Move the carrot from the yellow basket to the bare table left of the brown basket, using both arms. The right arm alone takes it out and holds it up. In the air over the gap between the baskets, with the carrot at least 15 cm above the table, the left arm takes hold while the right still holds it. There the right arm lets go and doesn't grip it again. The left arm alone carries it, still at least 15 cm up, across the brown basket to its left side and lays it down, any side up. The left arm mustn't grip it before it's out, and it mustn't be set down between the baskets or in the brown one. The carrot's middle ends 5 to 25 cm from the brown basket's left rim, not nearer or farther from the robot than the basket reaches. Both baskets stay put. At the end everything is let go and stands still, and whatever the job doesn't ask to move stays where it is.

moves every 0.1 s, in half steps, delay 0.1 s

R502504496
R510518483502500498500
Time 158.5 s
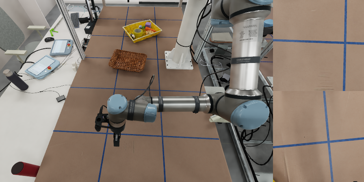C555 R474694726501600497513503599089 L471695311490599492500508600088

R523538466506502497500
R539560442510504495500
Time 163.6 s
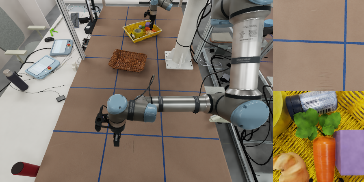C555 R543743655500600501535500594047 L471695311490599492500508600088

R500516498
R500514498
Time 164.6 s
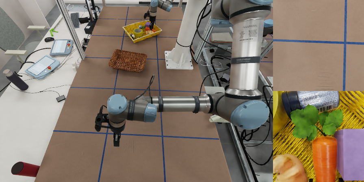C555 R543747655500600501535500594047 L471695311490599492500508600088

R498510498
R498510498
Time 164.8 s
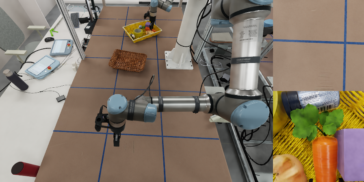C555 R543747655500600501535500594047 L471695311490599492500508600088

R498508498
R500508498498498500460
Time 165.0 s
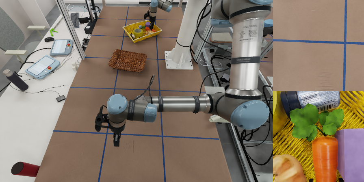C555 R543748655500600501535500594047 L471695311490599492500508600088

R500506498498498500460
R500506498498498500460
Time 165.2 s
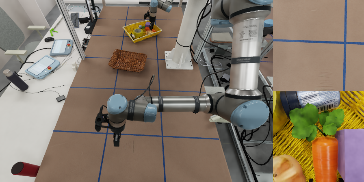C555 R543748655500600500535500594047 L471695311490599492500508600088

R500504498
R500504498500500498468
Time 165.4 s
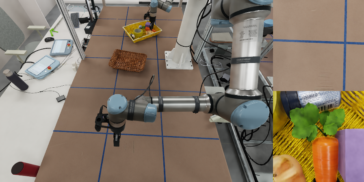C555 R543748655499600500535500594032 L471695311490599492500508600088

R500502498500500498470
R500502498500500498470
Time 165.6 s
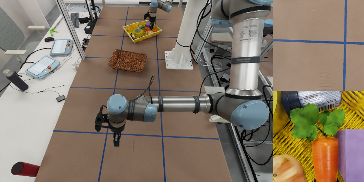C555 R543748654500600500534501594031 L471695311490599492500508600088

R500502498500500500470
hold
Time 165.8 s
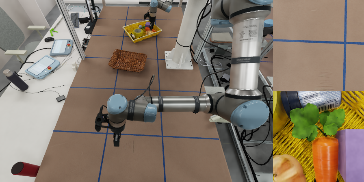C555 R543748654500600500535500594031 L471695311490599492500508600088

hold
R500492500
R500480500
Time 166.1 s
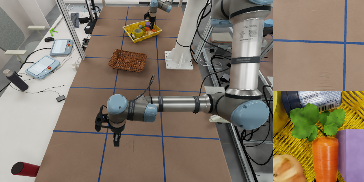C555 R543748654500600500534501594031 L471695311490599492500508600088

R500452498
R500426500
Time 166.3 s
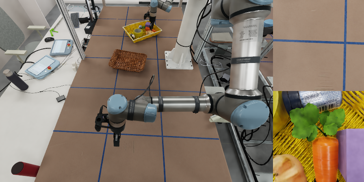C555 R543747654499600499534501594031 L471695311490599492500508600088

R491400487500494500490
R483382473500488502490
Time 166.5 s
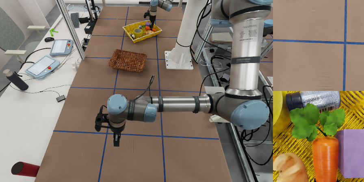C555 R543742654499600499534501594031 L471695311490599492500508600088

R467376447501478506490
R455374424499470510490
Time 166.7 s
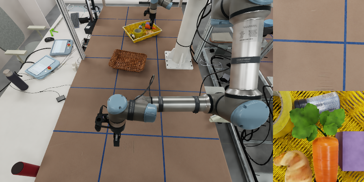C555 R542735652499600499531501595031 L471695311490599492500508600088

R441378401499460512490
R429382380498454516490
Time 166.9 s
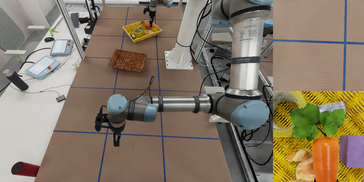C555 R539727647497600499525502597030 L471695311490599492500508600088

R443410403497462512490
R438412397497460514490
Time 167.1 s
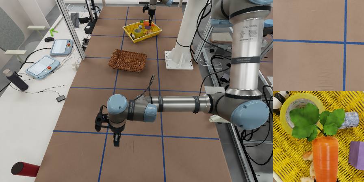C555 R536722642495600498518502598030 L471695311490599492500508600088

R436412392497458514490
R426404378498454516490
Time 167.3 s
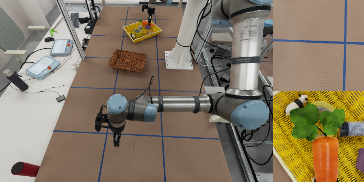C555 R531716634491600497508504600030 L471695311490599492500508600088

R421396369498450516490
R438418397497460514490
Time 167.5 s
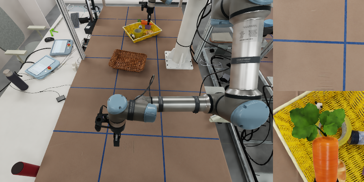C555 R528711629489599496500504600030 L471695311490599492500508600088

R436414396497458514490
R434412392497458514490
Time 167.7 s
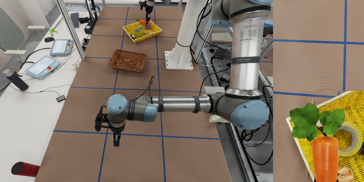C555 R524706622487599494490505599030 L471695311490599492500508600088

R426404378498452516490
R421396369496450516490
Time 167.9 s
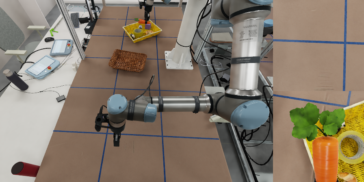C555 R520701615484598492482505598030 L471695311490599492500508600088

R440418397497460514490
R438414393497460514490
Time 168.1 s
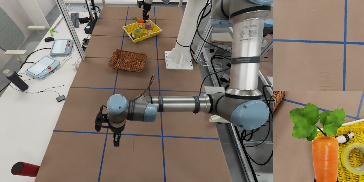C555 R514694606481598489469505595030 L471695311490599492500508600088

R435412390497458514490
R428402378498452516490
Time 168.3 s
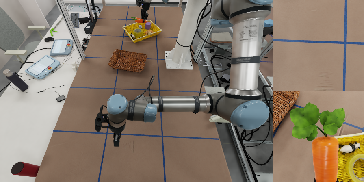C555 R511689600479597487462504592030 L471695311490599492500508600088

R421396369498448516490
R438418397497460512490
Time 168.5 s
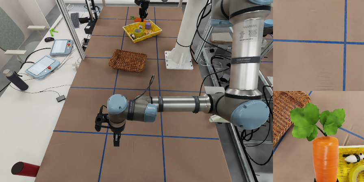C555 R507685594478596485455504589030 L471695311490599492500508600088

R443424403497462512490
R447428409497466512490
